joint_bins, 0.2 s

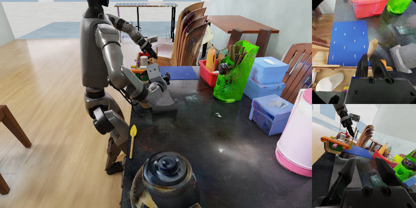R joints -5 -63 38 17 31 -66 22, 224 -142 151, 54 84 2, 77 -50 40, 46. L joints -61 80 -67 -21 -97 25 24, 309 131 141, 62 -31 -72, -43 -90 2, 7. Camera -124 -886 519, 33 78 -54, 92 -39 0

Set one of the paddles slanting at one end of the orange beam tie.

128 128 128 128 128 128 128 145 106 128 135 131 108 148 131 0
